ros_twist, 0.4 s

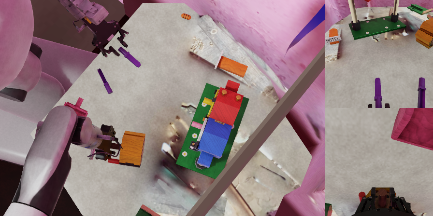R 293 -113 41, 25 4 -97, -13 99 1, 28. L 225 152 16, 73 -31 -61, -41 -91 -3, 26. Camera 459 -202 1343, -5 17 -98, 96 29 0

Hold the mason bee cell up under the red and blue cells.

right_twist: {linear: {x: 0.004, y: 0.001, z: 0.003}, angular: {x: -0.01, y: -0.01, z: 0.01}}
right_gripper: {position: 0.000}
left_twist: {linear: {x: 0.008, y: -0.005, z: 0.001}, angular: {x: -0.01, y: -0.01, z: 0.00}}
left_gripper: {position: 0.026}
